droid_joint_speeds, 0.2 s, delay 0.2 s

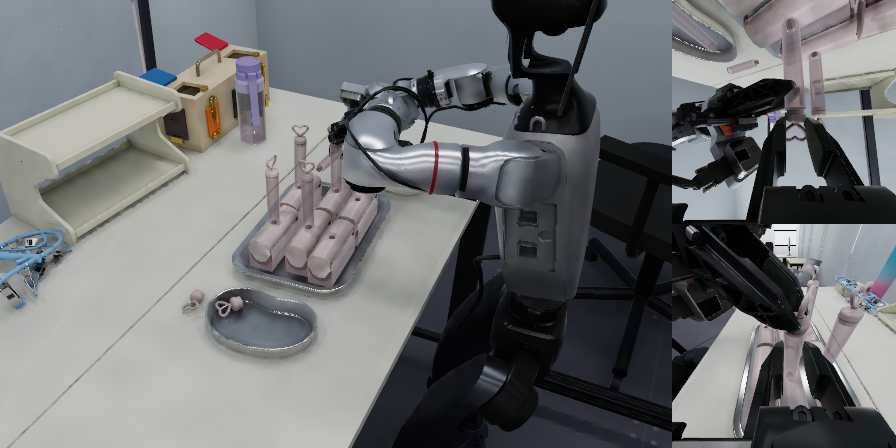R joints -67 -50 70 39 72 -15 69, 335 -53 139, 7 98 -19, 100 -7 -1, 19. L joints -98 40 -79 -16 57 -15 -62, 334 -45 177, 74 -34 -58, 45 89 4, 20. Camera -73 907 735, 32 -75 -58, -92 -40 0

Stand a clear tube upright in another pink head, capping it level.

[0.00, 0.03, 0.00, 0.05, 0.00, -0.02, 0.03, 0.90, 0.44, 0.08, -0.14, -0.41, 0.89, 0.59, -0.12, 0.90]
